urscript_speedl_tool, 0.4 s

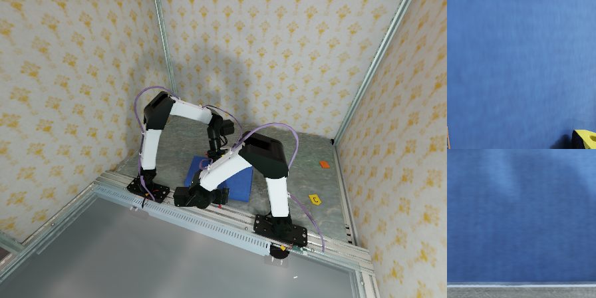R -44 647 496, 16 66 73, 98 -1 -20, 86. L -23 623 627, 16 87 -46, -18 -43 -88, 50. Camera 710, 0 64 77, 100 0 0

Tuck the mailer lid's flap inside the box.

speedl(in_tool([0.005, -0.001, 0.000, 0.02, 0.03, -0.01]), a=5) # right
rq_move(19) # right
speedl(in_tool([-0.002, 0.005, 0.001, -0.01, 0.00, -0.01]), a=5) # left
rq_move(121) # left
